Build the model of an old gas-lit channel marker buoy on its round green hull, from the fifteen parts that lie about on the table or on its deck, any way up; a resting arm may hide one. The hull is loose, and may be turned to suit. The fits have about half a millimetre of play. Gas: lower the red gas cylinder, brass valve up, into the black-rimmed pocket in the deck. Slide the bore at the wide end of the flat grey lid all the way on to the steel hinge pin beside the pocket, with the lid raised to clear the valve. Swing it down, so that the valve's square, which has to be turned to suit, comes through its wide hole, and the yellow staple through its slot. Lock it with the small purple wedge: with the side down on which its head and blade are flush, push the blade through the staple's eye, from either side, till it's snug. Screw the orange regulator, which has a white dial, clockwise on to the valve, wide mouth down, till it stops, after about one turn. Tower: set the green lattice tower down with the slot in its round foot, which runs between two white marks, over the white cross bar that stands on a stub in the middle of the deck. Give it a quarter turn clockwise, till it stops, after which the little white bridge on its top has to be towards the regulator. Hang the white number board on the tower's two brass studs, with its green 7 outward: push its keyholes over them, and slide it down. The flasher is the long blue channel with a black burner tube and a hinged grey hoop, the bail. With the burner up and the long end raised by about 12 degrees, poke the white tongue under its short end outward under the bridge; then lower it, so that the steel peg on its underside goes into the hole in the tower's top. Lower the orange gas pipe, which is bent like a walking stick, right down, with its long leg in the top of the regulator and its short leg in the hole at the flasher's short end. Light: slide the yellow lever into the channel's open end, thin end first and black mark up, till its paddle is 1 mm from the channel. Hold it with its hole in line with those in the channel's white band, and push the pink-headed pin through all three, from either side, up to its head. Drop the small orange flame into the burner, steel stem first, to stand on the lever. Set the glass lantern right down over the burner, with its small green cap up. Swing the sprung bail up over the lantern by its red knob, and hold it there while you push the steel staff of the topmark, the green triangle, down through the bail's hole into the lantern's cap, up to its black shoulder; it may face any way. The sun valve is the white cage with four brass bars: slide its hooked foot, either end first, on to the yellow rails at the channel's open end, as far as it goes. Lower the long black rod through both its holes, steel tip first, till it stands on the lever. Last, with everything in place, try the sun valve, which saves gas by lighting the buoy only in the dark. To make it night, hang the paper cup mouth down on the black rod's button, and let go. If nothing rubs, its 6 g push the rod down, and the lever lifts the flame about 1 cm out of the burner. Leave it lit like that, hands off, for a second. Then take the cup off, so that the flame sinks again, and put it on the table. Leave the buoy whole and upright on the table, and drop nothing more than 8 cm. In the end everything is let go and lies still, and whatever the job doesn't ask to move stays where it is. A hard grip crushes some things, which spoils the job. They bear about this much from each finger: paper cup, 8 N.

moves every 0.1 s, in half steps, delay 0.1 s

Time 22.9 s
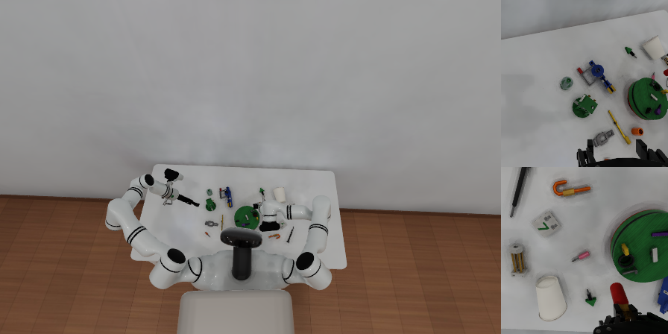C560 R511838383492588548401501483014e569752340 L425823379545589509580464451063e381724325

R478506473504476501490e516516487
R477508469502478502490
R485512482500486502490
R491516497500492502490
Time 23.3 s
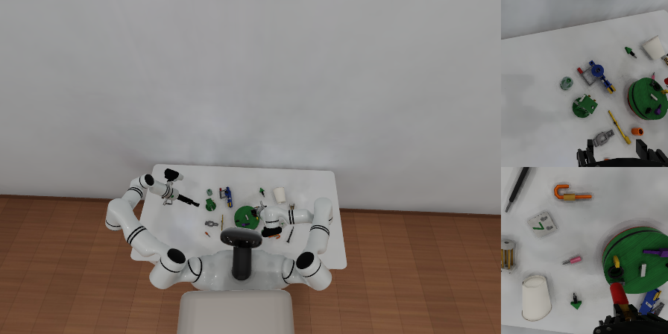C560 R507839377485587547405501468014e571753338 L425823379545589509580464451063e381724325

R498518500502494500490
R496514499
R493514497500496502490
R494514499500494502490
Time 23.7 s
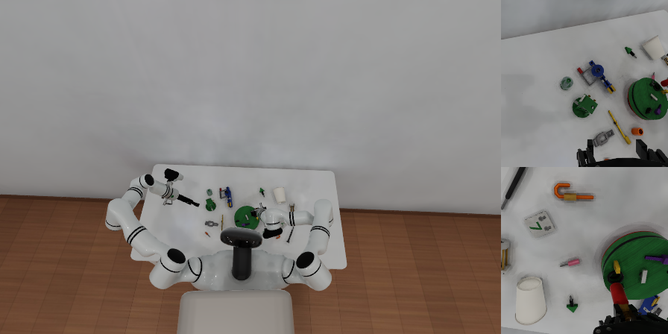C560 R506843376483586547407501464014e572755337 L425823379545589509580464451063e381724325

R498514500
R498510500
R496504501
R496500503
